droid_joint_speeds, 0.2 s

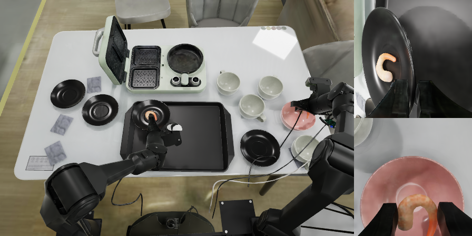R joints -31 113 -89 11 53 -28, 403 -497 102, 31 -4 -95, -13 -99 0, 35. L joints -51 105 -55 68 40 -25, 340 80 70, 69 12 -72, -70 -13 -70, 6. Camera 7 -13 856, 44 1 -90, -1 -100 -1

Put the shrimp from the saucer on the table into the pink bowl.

[0.01, 0.09, 0.18, 0.04, -0.35, -0.07, 0.63, -0.04, 0.14, 0.05, 0.33, 0.01, -0.43, 1.00]
